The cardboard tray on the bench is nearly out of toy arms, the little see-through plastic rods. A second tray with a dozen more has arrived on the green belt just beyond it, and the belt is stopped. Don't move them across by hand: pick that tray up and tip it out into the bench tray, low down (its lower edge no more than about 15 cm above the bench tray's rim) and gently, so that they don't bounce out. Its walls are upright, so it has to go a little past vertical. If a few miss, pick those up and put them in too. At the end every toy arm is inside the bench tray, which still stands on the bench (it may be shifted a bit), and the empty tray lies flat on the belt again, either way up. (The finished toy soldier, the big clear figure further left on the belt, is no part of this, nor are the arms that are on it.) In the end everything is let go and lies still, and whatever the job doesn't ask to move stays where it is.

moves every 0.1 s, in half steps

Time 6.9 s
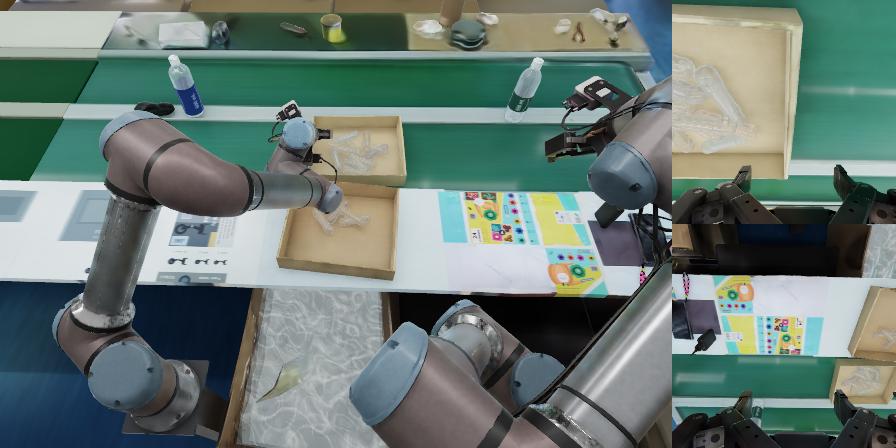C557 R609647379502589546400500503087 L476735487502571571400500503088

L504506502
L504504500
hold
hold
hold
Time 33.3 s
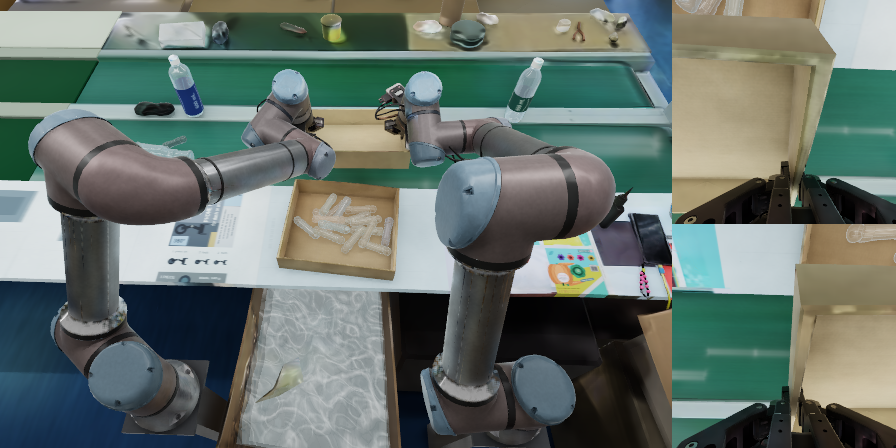C557 R547716466501588547400500503009 L473717471501588547400500503009

R509532541518500501491 L507528542518500499491
R509532541518500499491 L507528542518500499491
R509532541518500499491 L507528542518500501491
R509534541516500499491 L507530542516500501491
R509534539516500499491 L507532540516500501491
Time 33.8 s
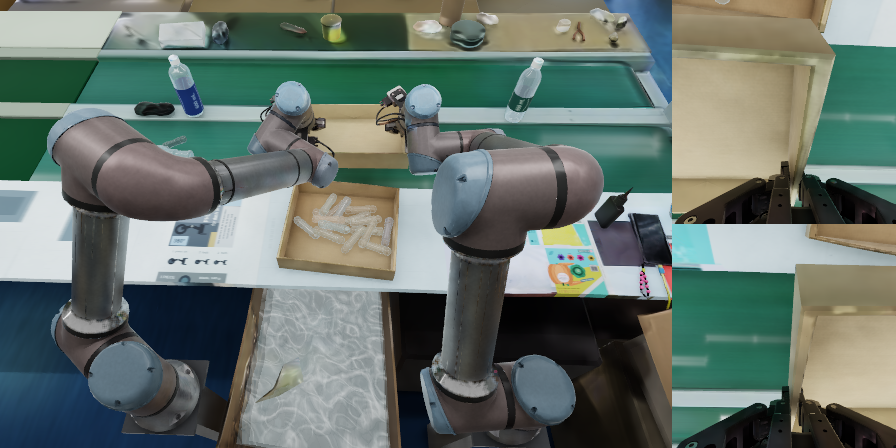C557 R548720471501584555400500503009 L474720477502584555400500503009

R509536539516500499491 L507532540516500501491
R509536537514500499491 L507534538516500499491
R509538537514500499491 L507534538514500499491
R509538535514500499491 L507536536514500499491
R509542533512500499491 L505538534514500499491
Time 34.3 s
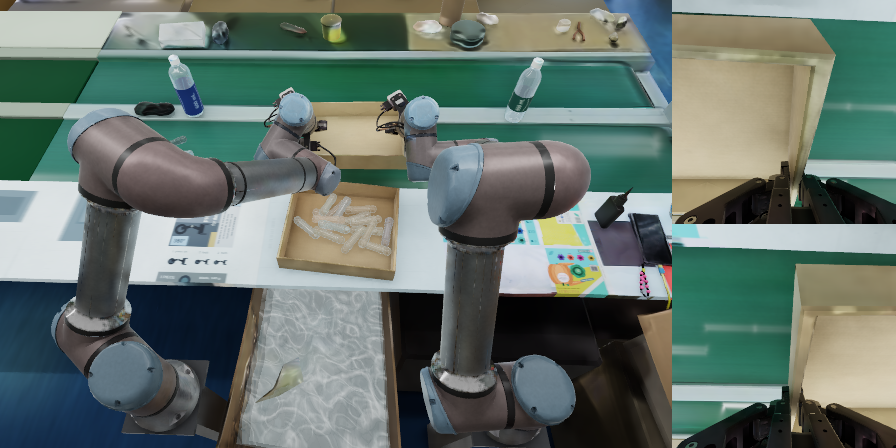C557 R549725477502579562400500502009 L475726483502579562400500503009

R507542532512500499491 L505538532512500499491
R506544530512500501491 L504540530512500499491
R506546524510500501491 L502542526512500499491
R506548520510500501491 L502544522510500499491
R503548518510500499491 L501546518510500501491
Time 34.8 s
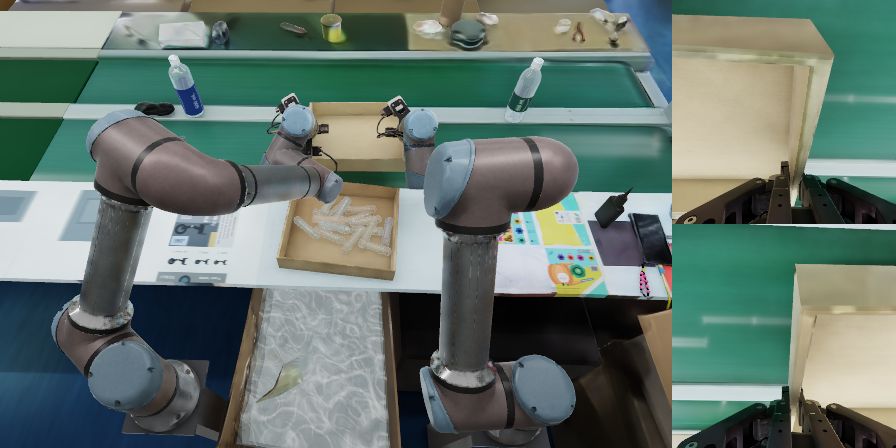C557 R550731481502575566400500502009 L476731486502575566400500503009

R503548512508500499491 L501548514508500501491
R503548508508500499491 L501548510508500501491
R502548504 L500546506506500500491
R502544502 L498542502
R502540500 L498538500
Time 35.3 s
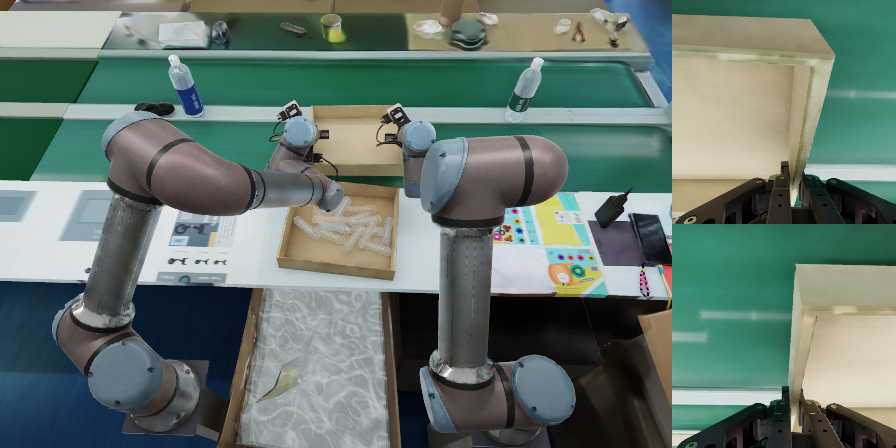C557 R550737482502572569400500502009 L476737488502572569400500503009

R502538500502500500491 L498536500502500500491
R502534500 L498532500
R502532500 L498530500
R502530500 L498528500502500502491
R502528500502500500491 L498526500
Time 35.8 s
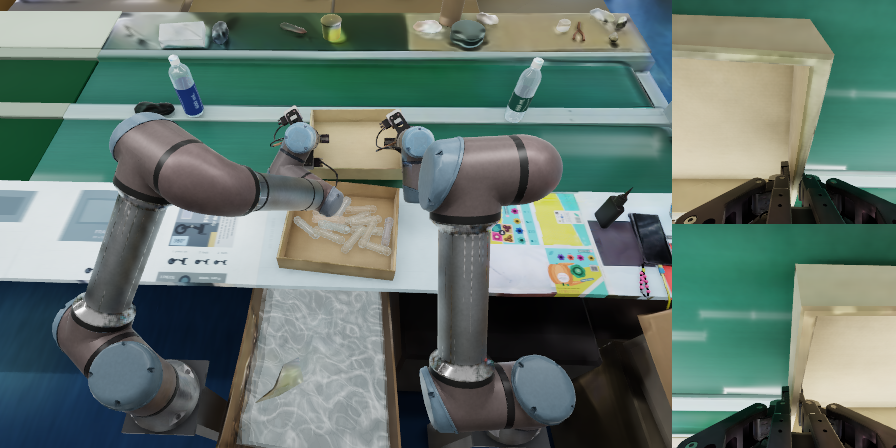C557 R550742483502571570400500502009 L476742488502572570400500503009

R502524500 L498524500
R502522500 L498522500
R502520500 L498520500
R502520500 L498520500
R502518500 L498518500
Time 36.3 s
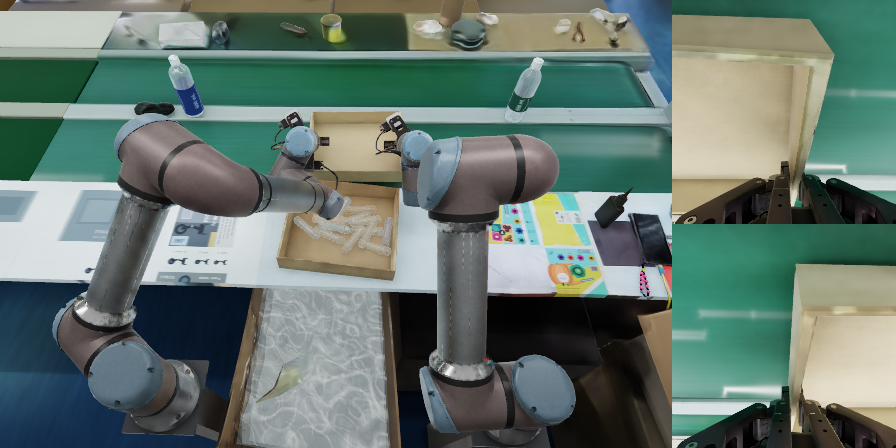C557 R550744483502571571400500502009 L476744488502571570400500503009

R502518500 L498518500
R502516500 L498516500
R502516500 L498514500
R502514500 L498514500
R502514500 L498514502
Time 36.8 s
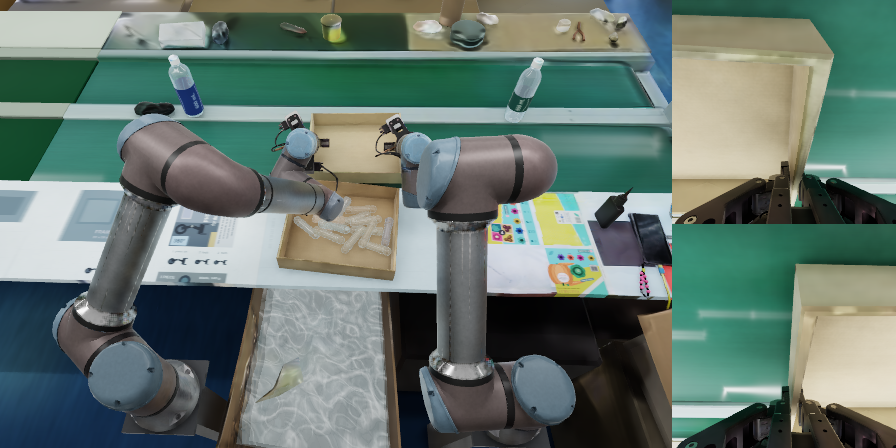C557 R550746482502571571400500502009 L476746488502571570400500503009

R502514500 L500514502
R502514500 L498514502
R502514500 L498512502
R502512500 L498512502
R502512500 L498512502
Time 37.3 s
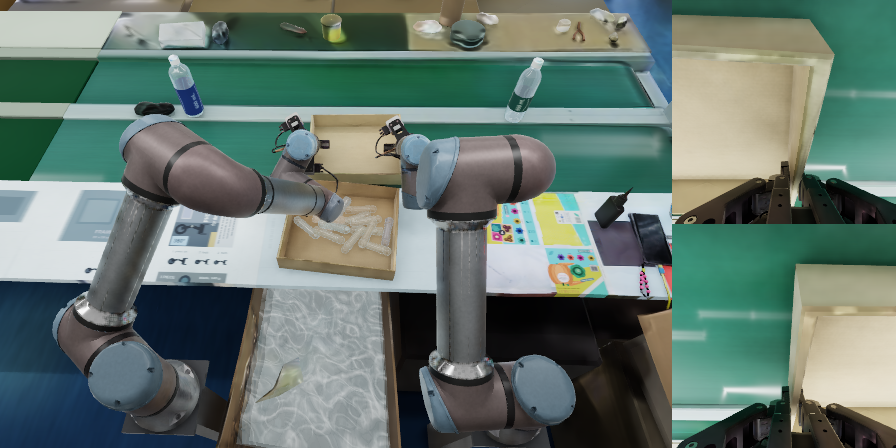C557 R550747482502571571400500502009 L476747488502571570400500503009

R502512500 L498512502
R502512500 L498510502
R502510500 L498508502
R502508500 L498506502
R502506500 L498504500
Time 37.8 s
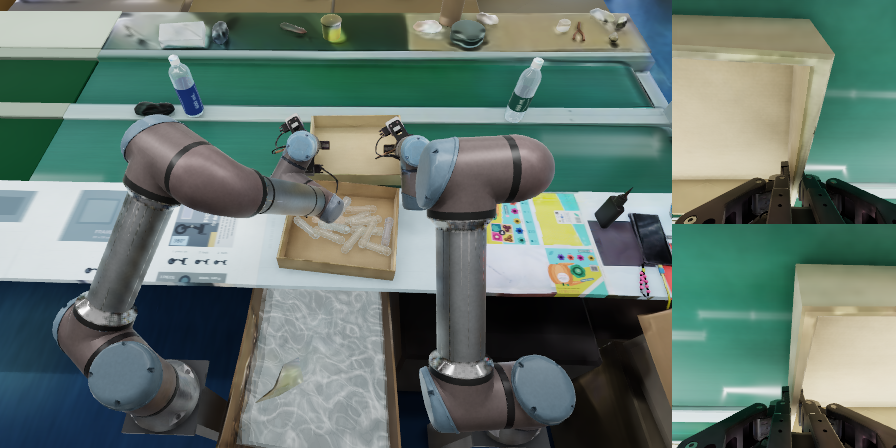C557 R550748482502571571400500502009 L476748488502571570400500503009

R502506500 L498504500
R502504502
R502504502
hold
hold
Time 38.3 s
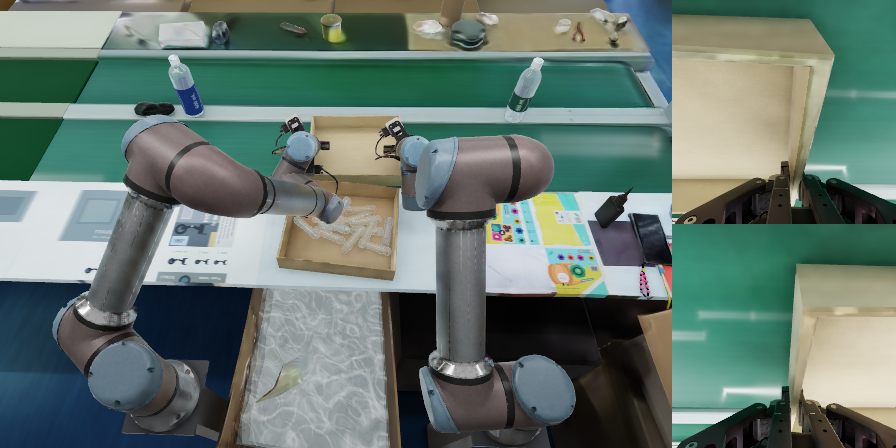C557 R550749482502571570400500502009 L476748488502571570400500503009

hold
R502496500500500500528 L500498500502500500528
R502494500500500500528 L500496500502500500528
R502488500500500500528 L500488500502500500528
R500480500500500500528 L500482500500500500528
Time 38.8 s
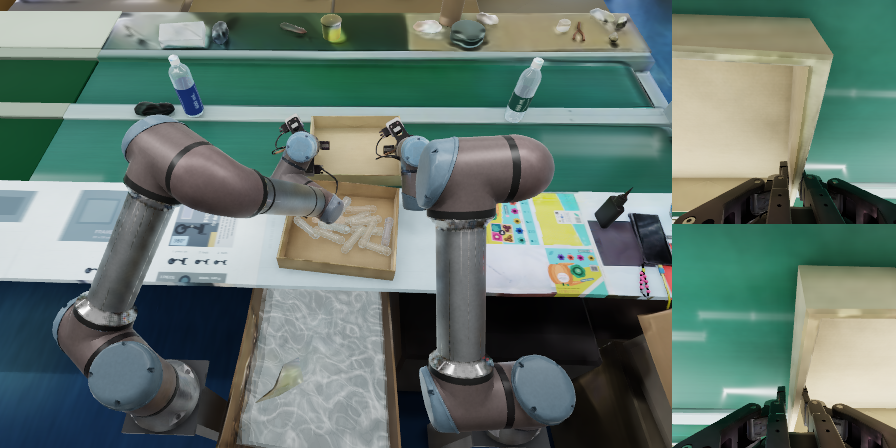C557 R550749482502571570400500502025 L476748488502571571400500503020

R498456498500500500518 L500462500500500500525
R498438498 L502440498500500500507
R498408496 L502408496
R497384492 L501382494
R497358488 L501356490
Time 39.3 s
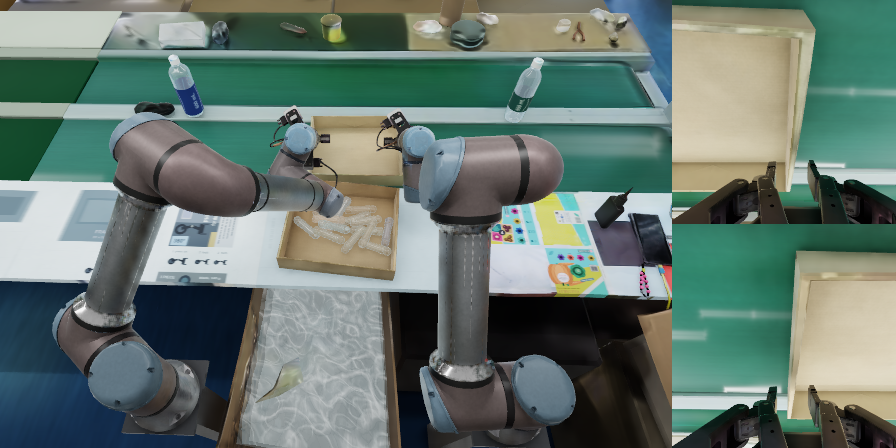C557 R551739483502571570400500502037 L476739488502571571400500503037

R497340482 L501338484
R498328476 L502326478
R496320470 L502320472
R496362474 L502360476
R495360466 L501360468
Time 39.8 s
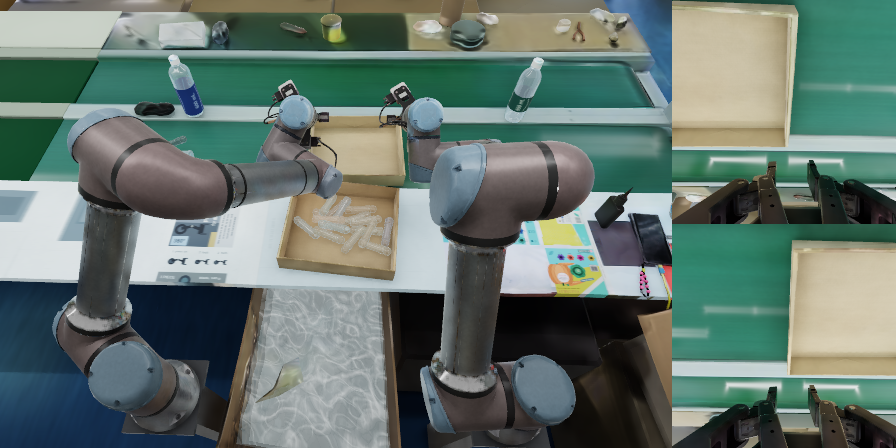C557 R551715480502571570400500502037 L476715485502571571400499503036

R495358460 L501356464
R494350452 L500348454
R493344444 L500340446
R494366446 L500362450
R494390452 L500386454
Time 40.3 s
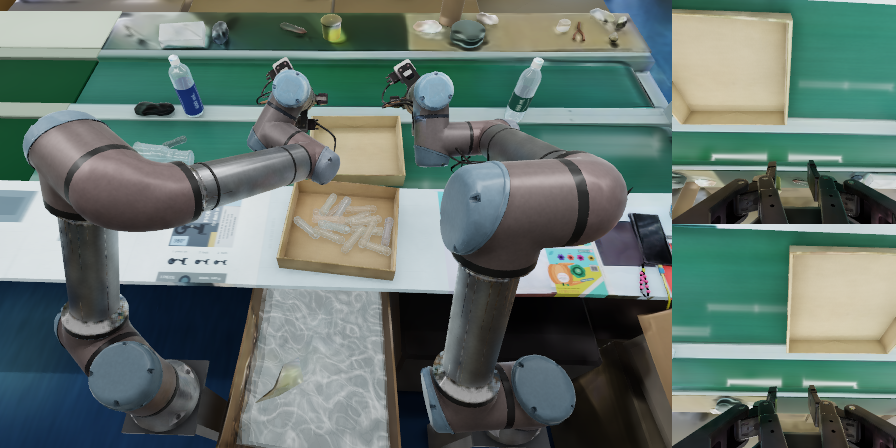C557 R550694474502571570400500502037 L475694479502571571400500503036

R495426466 L501424468
R496456476 L502452478
R497476486 L503474486
R495488490 L503486492
R496494494 L502492496
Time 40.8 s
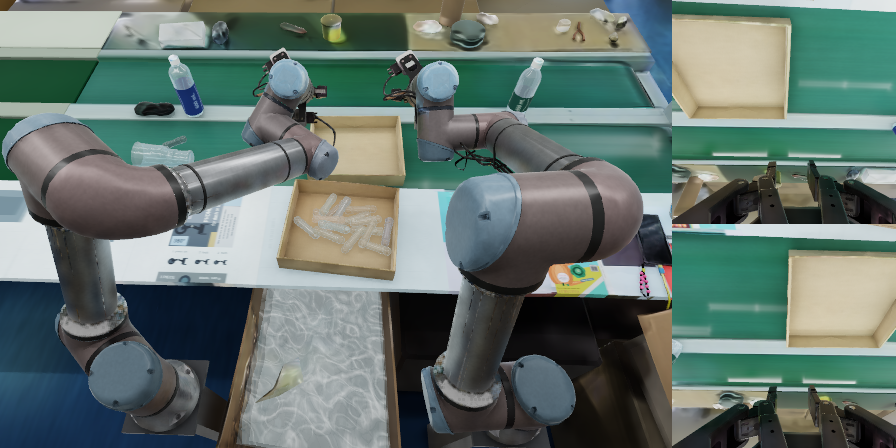C557 R550687471502571570400500502037 L475687476502571571400500503036

R496496496 L502494496
R496498496 L502496498
L502496498
hold
hold
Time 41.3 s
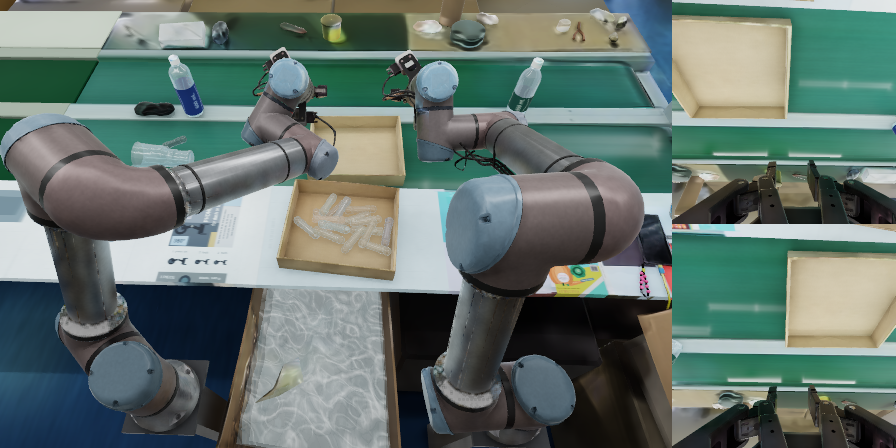C557 R550686470502571570400500502037 L475686475502571571400500503036

hold
hold
hold
hold
hold
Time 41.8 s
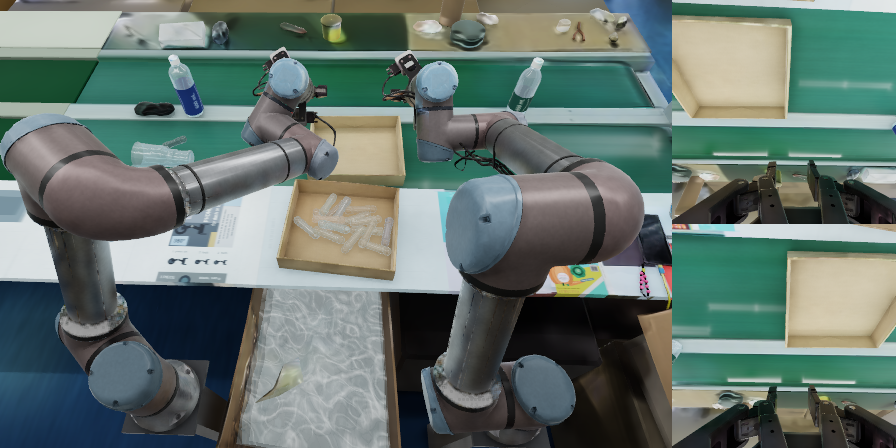C557 R550686470502571570400500502037 L476686475502571571400500503036

hold
hold
hold
hold
hold
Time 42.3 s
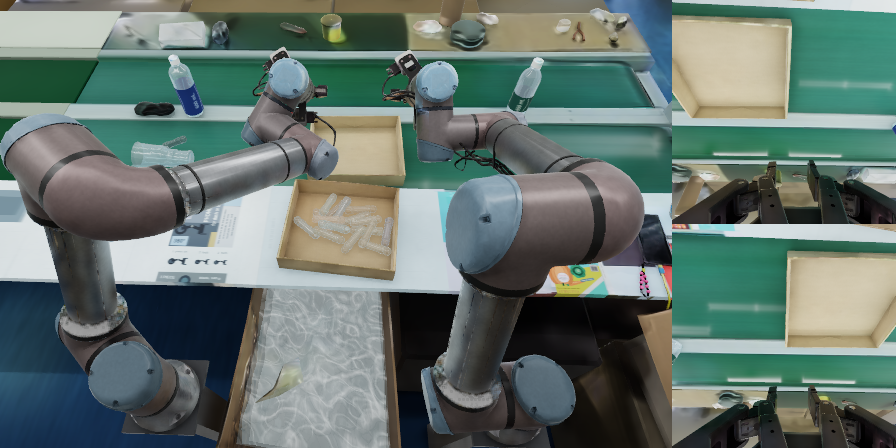C557 R550686470502571570400500502037 L476686475502571571400500503036

done
